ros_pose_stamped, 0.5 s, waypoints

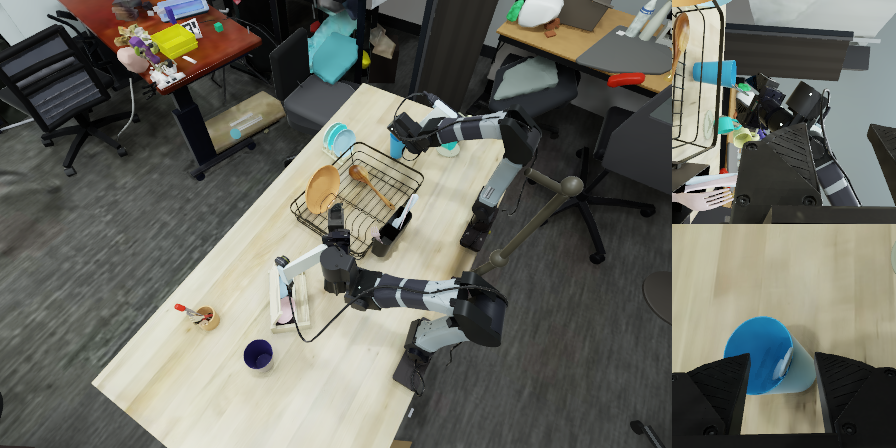R 351 -395 143, 33 -77 -55, -91 -9 -41, 48. L 344 124 282, 52 -85 -4, 6 -1 100, 46. Camera 63 583 1060, 29 -46 -84, -85 -53 0
right_pose: {position: {x: 0.3510, y: -0.3952, z: 0.1431}, orientation: {x: 0.588, y: -0.655, z: 0.449, w: 0.153}}
right_gripper: {position: 0.0480}
left_pose: {position: {x: 0.3443, y: 0.1241, z: 0.2820}, orientation: {x: 0.689, y: 0.210, z: 0.171, w: 0.673}}
left_gripper: {position: 0.0462}

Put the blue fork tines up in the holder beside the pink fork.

right_pose: {position: {x: 0.3527, y: -0.3998, z: 0.1362}, orientation: {x: 0.595, y: -0.649, z: 0.444, w: 0.166}}
right_gripper: {position: 0.0490}
left_pose: {position: {x: 0.3366, y: 0.1229, z: 0.2939}, orientation: {x: 0.685, y: 0.181, z: 0.177, w: 0.683}}
left_gripper: {position: 0.0471}
